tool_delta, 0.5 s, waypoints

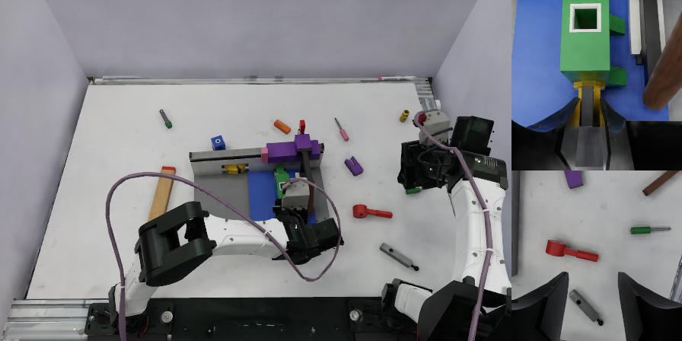R 357 755 444, -14 77 62, 98 2 20, 49. L 74 894 409, -8 50 86, 100 3 7, 20. Camera 954, 0 86 52, 100 0 0

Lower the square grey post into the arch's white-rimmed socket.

R452485512506465480501 L495501496499498502516
